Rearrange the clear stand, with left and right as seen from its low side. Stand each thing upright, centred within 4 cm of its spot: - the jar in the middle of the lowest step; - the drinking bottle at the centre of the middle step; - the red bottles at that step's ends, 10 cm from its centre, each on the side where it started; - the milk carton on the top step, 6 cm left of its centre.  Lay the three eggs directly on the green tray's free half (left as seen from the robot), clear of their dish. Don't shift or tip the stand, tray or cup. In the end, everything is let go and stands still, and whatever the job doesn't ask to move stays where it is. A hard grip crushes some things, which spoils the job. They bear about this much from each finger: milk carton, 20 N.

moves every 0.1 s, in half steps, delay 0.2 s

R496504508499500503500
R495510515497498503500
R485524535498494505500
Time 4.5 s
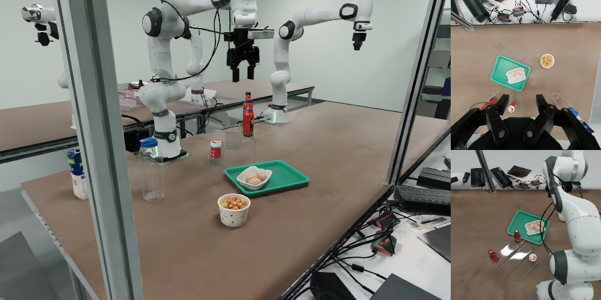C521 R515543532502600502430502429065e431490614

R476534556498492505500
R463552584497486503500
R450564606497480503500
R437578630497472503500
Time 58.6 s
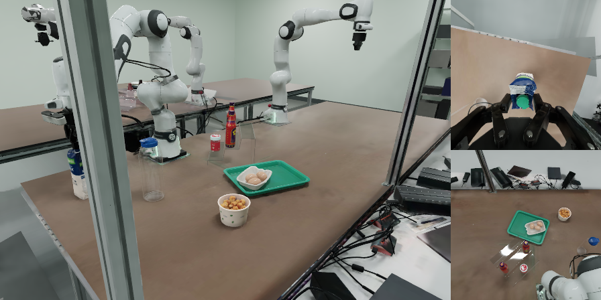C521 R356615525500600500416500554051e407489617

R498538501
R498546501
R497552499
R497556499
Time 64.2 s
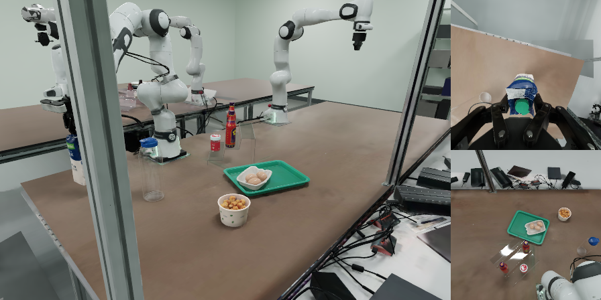C521 R357602526500600501414500551052e407489626

R557328492500468500500
R586336496500462500500
R606346499499458498500
R627366508499456498500
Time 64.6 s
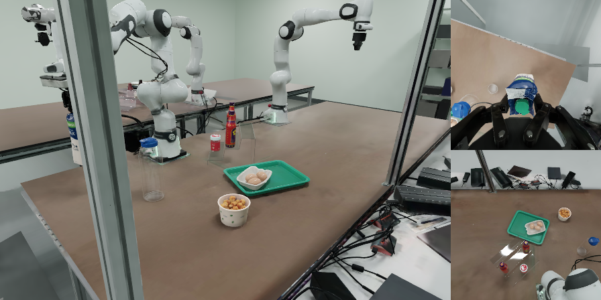C521 R363579526500600500409499542052e408489635

R638382515500454500500
R650400523502452499500
R654410530502450499500
R659424537501448497500
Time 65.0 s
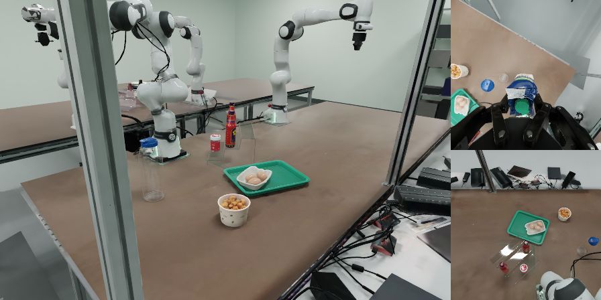C521 R382559528499600500403499525052e409490645

R663432542500448496500
R668440550502446493500
R672446555502444493500
R673454564502444493500
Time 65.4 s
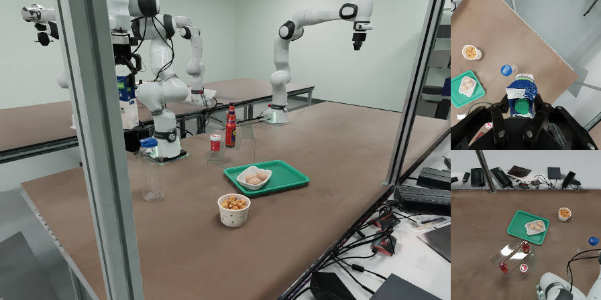C521 R405547535497600500400497503052e408492653

R674458567502442493500
R674464576504442492500
R671470581504442492500
R667474587504442492500
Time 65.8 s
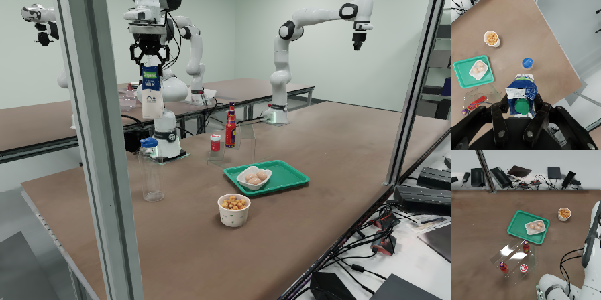C521 R430539546497600499402496478052e406495659

R666476592506440493500
R662478597506440493500
R662478602506440493500
R659478607506440493500
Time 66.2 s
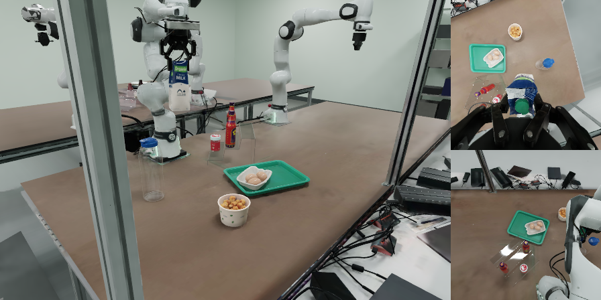C521 R454536561497600498411496455052e403497662

R656480610506440493500
R654482615509442495500
R652486621509442495500
R649490626509444497500
